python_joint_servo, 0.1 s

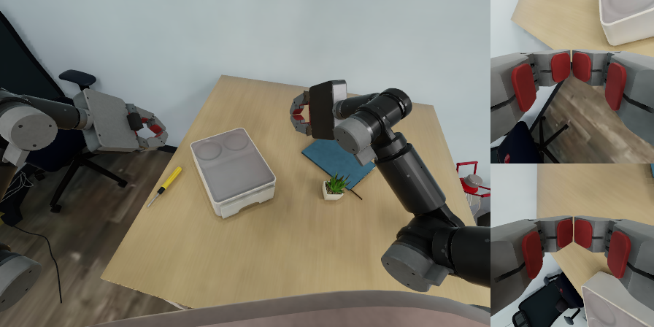R joints -61 103 -122 93 -14 -79 -62, 691 -253 133, 74 14 -66, -67 -1 -75, 6. L joints -130 -92 122 -89 -19 81 43, 655 195 133, 56 -38 -73, -83 -23 -51, 4. Torso joints 17. Base. Head -7 52. Camera 77 -10 672, 61 -7 -79, -12 -99 0
right.servo_j([-1.064, 1.800, -2.132, 1.624, -0.243, -1.385, -1.090])
right.gripper.move(0.006)
left.servo_j([-2.277, -1.602, 2.132, -1.553, -0.340, 1.410, 0.748])
left.gripper.move(0.004)
torso.move(0.017)
base.move(0.000, 0.000, 0.000)
head.move(-0.122, 0.899)

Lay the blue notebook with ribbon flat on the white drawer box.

right.servo_j([-1.084, 1.950, -2.236, 1.551, -0.438, -1.429, -0.916])
right.gripper.move(0.005)
left.servo_j([-2.295, -1.602, 2.207, -1.453, -0.292, 1.282, 0.874])
left.gripper.move(0.005)
base.move(0.000, 0.000, 0.001)
head.move(-0.120, 0.898)
